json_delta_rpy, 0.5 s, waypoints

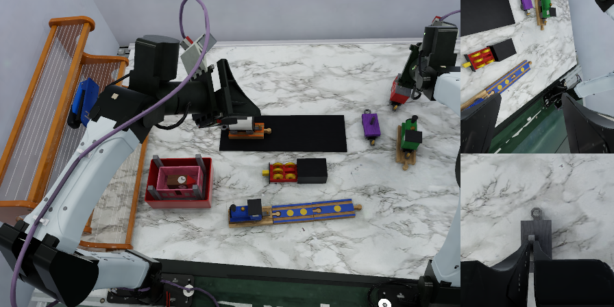R 549 -314 87, 77 -8 -63, -24 -96 -17, 6. L 284 82 293, 44 -73 -52, -24 -65 72, 70. Camera -128 5 865, 49 14 -86, 8 -99 -12

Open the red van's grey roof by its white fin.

{"right": {"position": {"x": -5.8, "y": -5.6, "z": 8.0}, "rotation": {"roll": 28.0, "pitch": -7.1, "yaw": 0.4}, "grip": 0.00}, "left": {"position": {"x": 0.0, "y": 0.0, "z": 0.1}}}
